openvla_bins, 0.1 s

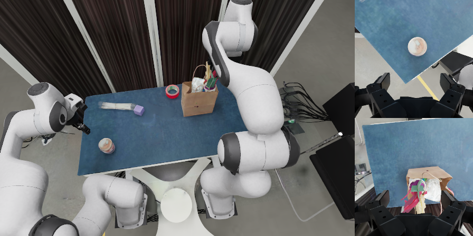R 214 -241 931, 0 47 88, -100 5 -3, 85. L -474 52 946, 1 47 88, 86 45 -25, 82. Camera 1202, -2 -47 -88

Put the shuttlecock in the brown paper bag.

128 128 128 128 128 128 255 128 128 128 128 128 128 247
